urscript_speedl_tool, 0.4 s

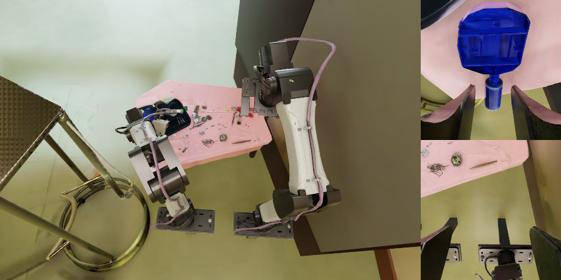R 155 604 401, 2 88 47, 100 1 -6, 87. L -220 885 372, 3 98 19, 97 1 -23, 40. Camera 906, 0 89 46, 100 0 0

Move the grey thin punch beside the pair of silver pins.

speedl(in_tool([0.014, -0.025, 0.119, 0.01, 0.00, 0.12]), a=5) # right
rq_move(13) # right
speedl(in_tool([0.012, 0.001, -0.062, 0.17, 0.20, 0.02]), a=5) # left
rq_move(139) # left
